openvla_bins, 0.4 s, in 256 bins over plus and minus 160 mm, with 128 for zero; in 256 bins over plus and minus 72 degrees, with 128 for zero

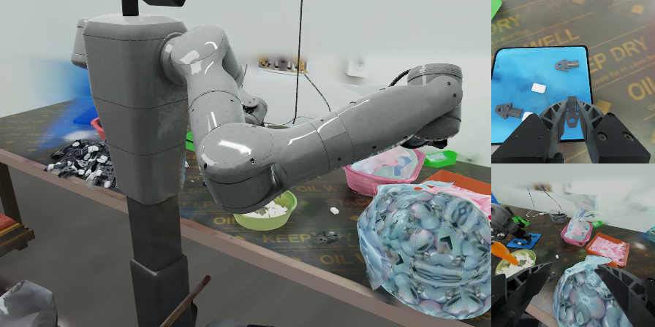R 328 -40 864, 18 19 97, 98 8 -19, 79. L 47 42 1376, 13 71 69, 93 15 -33, 15. Camera 626, 0 -92 -40

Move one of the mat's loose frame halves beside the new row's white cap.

128 128 128 128 128 128 255 110 114 139 128 184 153 0
